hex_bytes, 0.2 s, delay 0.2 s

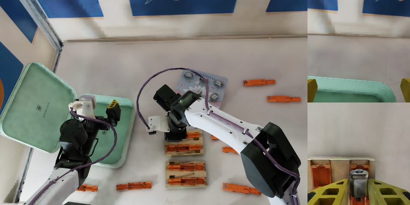R -16 817 287, -24 97 -2, -2 1 100, 19. L -244 690 364, 17 22 96, 98 -11 -15, 93. Camera 856, -8 89 46, 100 10 0

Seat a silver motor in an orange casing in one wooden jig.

811802802800800800DB0800800800800800800000
